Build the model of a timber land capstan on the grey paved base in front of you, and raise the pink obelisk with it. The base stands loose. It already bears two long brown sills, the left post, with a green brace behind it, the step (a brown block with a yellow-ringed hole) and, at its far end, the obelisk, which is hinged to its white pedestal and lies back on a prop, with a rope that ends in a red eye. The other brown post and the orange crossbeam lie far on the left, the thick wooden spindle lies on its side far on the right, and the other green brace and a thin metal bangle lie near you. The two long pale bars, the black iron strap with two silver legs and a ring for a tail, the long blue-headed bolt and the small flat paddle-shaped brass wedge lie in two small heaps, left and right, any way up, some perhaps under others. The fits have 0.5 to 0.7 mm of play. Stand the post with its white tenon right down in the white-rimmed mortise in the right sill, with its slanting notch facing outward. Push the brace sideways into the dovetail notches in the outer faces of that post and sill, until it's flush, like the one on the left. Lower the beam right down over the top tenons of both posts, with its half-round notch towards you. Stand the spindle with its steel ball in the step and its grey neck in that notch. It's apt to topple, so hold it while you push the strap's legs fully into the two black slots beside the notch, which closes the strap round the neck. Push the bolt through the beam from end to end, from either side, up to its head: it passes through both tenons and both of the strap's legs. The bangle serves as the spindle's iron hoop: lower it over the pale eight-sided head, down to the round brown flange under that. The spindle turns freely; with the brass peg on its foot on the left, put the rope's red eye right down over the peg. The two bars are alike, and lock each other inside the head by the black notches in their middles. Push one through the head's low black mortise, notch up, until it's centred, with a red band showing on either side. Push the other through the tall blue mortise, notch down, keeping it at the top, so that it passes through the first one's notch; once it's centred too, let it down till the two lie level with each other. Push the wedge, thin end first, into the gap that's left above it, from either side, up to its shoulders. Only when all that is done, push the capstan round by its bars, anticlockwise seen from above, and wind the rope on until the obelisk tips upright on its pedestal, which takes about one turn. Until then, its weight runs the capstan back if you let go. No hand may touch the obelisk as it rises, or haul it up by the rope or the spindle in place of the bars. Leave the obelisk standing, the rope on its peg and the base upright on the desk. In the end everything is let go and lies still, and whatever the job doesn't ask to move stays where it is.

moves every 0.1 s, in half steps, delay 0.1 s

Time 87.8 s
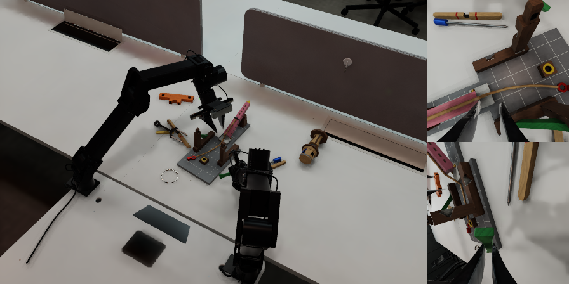C547 R519765456467568566538573443009 L510763503535579450414505449027

R499498522534456460492 L500492487485496500500
R501496522534456460492 L498492490489498501500
R501496522536458459492 L496492491491498500500
R503496521536458459492 L496494491492500502500
R503494521535458457492 L496494491492500502500
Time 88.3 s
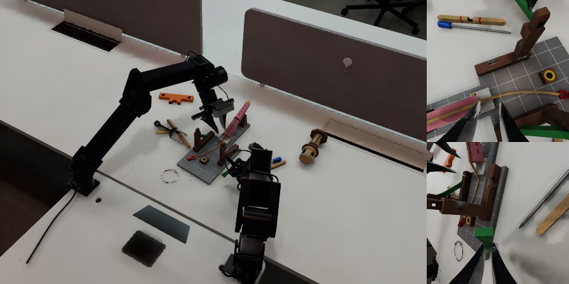C547 R520765461465562570573565479009 L511763502536577447415502447027

R502494519537460456492 L497494493
R500494520537460456492 L497498495
R502494519537460456492
R501494517537462456492
R501492517537462456492
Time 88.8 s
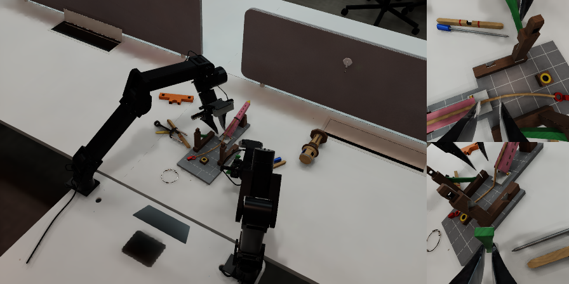C547 R521765465463556574590542513009 L511762501535575445415501447027

R500494515537464456492
R502494514538464454492
R502492514538464454492
R501494513538466454492
R501494513538466454492
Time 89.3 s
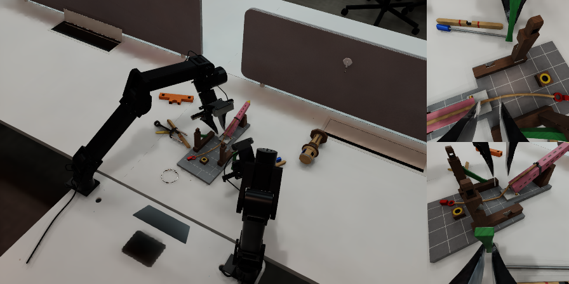C547 R522764469461549578589498546009 L510762501535575444415500447027

R500496515538466454492
R500498518538468454492
R497500528539470451492
R497502537541470450492
R496504539537474456492
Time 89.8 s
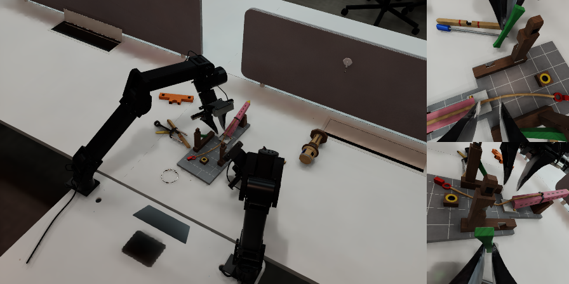C547 R523766474459543580567455559009 L510762501535575444415500447027

R495504536532476461492
R495500527526482470492
R495498518519486480492
R495496509511492490492
R495494503507494497492
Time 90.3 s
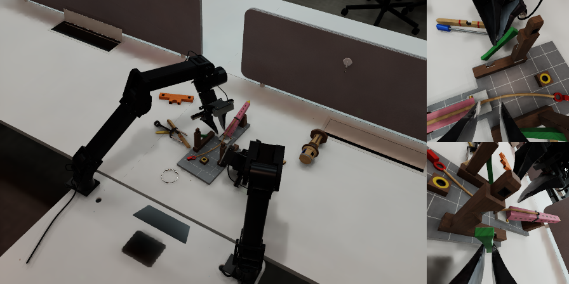C547 R523768480458539582546432556009 L510762501535575444415500447027

R496496500
R496496500
R496496500
R496496500
R497498499
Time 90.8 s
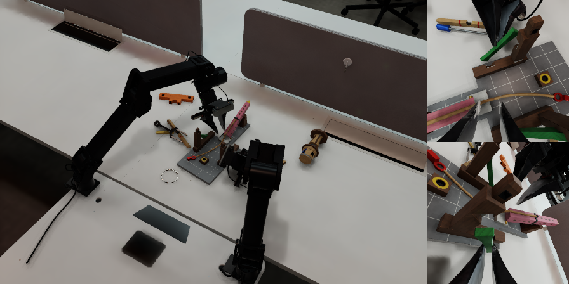C547 R522767480457538582544430556009 L510762501535575444415500447027

hold
hold
hold
hold
R496500502497502499492
R493502503
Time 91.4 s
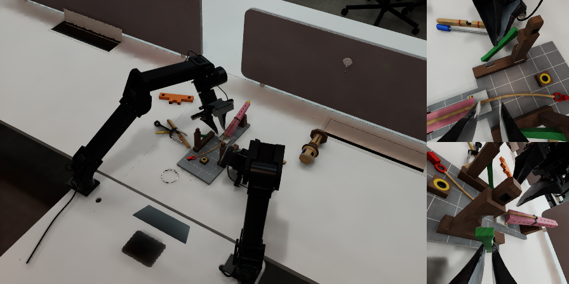C547 R522767480456537582544429555009 L510762501535575444415500447027

R494502505
R499498507
R499498507
R497498508
R495500509
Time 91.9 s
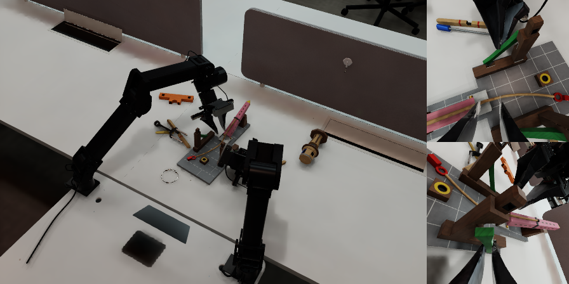C547 R520767481456538582543429556009 L510762501535575444415500447027

R495500509
R495500509
R492500511
R492500511
R493500508
